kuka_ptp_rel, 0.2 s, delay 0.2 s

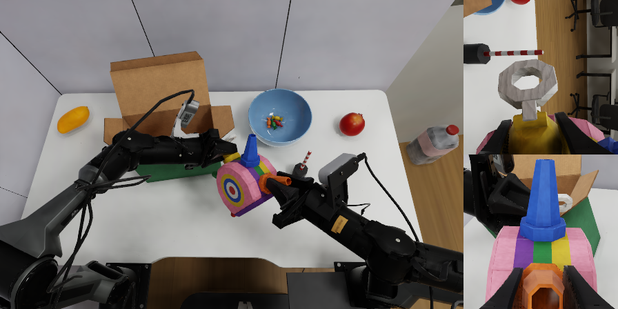R joints 73 48 -36 -61 30 92, 179 -74 328, 65 67 -36, 53 -74 -42, 26. L joints -22 84 -53 -75 49 15, 274 25 267, 19 -86 -47, 7 -46 88, 28. Camera 1 -3 862, 41 3 -91, 0 -100 -4

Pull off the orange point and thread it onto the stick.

R: PTP_REL {A1 1.08, A2 -0.35, A3 -2.63, A4 3.26, A5 2.98, A6 -3.94}
R: GRIP(0.0)
L: PTP_REL {A1 -0.06, A2 -0.01, A3 -0.04, A4 -0.06, A5 0.03, A6 -0.02}
L: GRIP(0.0)
